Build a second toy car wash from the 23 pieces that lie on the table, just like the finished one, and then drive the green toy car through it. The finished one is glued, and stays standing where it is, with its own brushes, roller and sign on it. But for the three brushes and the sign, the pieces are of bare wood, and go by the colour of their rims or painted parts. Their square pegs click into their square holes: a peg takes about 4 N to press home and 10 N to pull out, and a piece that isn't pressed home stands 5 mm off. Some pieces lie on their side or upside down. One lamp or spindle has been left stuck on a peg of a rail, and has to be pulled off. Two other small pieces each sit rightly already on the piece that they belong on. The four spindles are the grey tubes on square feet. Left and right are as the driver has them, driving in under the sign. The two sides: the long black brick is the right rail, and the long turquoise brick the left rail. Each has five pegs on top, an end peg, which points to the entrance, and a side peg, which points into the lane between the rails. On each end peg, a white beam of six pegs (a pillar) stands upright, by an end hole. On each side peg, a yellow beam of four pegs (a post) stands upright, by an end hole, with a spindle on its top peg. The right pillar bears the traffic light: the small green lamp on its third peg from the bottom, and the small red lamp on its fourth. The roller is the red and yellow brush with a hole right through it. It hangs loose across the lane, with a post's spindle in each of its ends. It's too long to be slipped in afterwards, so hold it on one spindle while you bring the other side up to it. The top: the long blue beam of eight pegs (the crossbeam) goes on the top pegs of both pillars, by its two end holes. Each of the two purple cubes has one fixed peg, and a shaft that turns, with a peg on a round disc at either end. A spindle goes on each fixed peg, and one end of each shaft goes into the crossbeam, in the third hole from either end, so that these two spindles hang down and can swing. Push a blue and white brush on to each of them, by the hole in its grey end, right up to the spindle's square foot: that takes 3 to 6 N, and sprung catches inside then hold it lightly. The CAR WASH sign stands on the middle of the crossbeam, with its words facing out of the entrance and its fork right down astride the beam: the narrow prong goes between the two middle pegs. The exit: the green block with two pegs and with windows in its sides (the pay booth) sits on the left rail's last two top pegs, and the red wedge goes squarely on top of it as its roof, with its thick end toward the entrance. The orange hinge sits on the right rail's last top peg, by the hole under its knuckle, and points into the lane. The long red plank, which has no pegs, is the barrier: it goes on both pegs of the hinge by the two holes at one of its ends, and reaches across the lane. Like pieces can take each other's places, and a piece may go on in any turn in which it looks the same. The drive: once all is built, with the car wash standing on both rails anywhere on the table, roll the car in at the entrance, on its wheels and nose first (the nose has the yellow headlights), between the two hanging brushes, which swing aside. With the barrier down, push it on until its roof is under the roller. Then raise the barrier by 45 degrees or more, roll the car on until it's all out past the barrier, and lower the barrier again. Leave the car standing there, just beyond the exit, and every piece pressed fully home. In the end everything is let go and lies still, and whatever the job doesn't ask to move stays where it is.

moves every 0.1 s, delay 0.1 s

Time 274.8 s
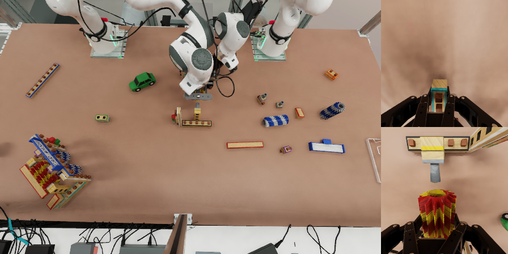C571 R508708374499597526400499503070e422598428 L523730411468595502497502400032e591574438

R503509493
R503509493
R503509493
R503508494
R502506496
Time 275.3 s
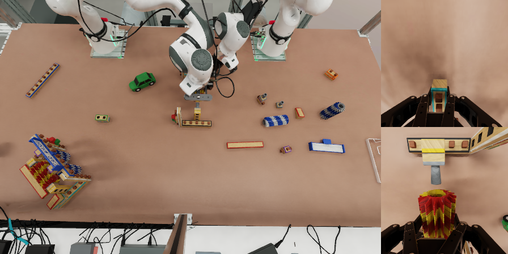C571 R508710373500597524400499503070e422599428 L523730411468595502497502400032e591574438

R502503498
R502500499
R502498500
R501497500
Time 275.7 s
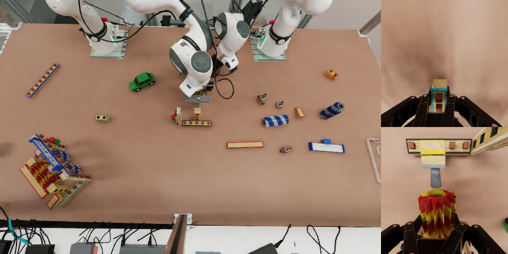C571 R508711372501597524400500503070e423600428 L523730411468595502497502400032e591574438

hold
hold
hold
hold
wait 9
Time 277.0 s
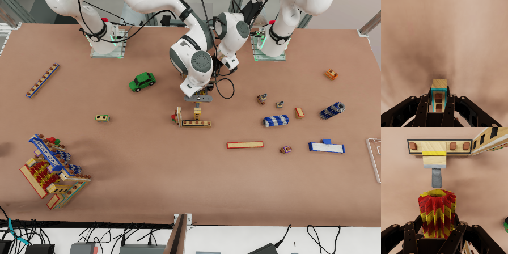C571 R508711372500597524400500503070e423600428 L524730410468595502498502400032e591574438

R500501499
R501501497 L499500498
R501501497 L499500498
R501501497 L498500498
R501501497 L498500498
R502501496 L498500497
R502501496 L498500497
R502502496 L498500497
R502502496 L498500498
R501501497 L498500498
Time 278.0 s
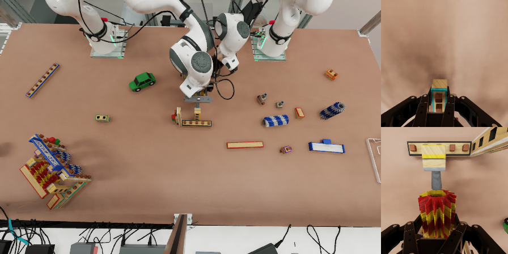C571 R508711371500597524400500503070e423600427 L524730410468595502498502400032e591574438

R501501497 L498500498
R501501497 L498500497
R501501496 L498501497
R501501496 L499501497
